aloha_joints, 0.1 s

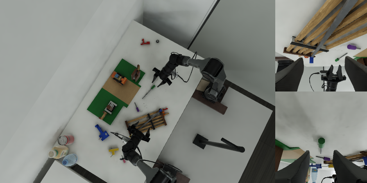R joints -5 108 -52 60 51 52, 333 -178 47, 15 66 -74, -98 22 0, 37. L joints -8 101 -48 -61 55 -54, 269 102 69, -2 -70 -71, 100 -4 0, 69. Camera 291 131 1440, 8 -14 -99, -86 -50 0
[-0.142, 1.754, -0.836, -1.062, 0.968, -0.940, 0.78, -0.082, 1.878, -0.914, 1.052, 0.896, 0.908, 0.42]

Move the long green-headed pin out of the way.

[-0.142, 1.754, -0.836, -1.062, 0.968, -0.940, 0.79, -0.064, 1.905, -0.906, 1.089, 0.868, 0.869, 0.42]
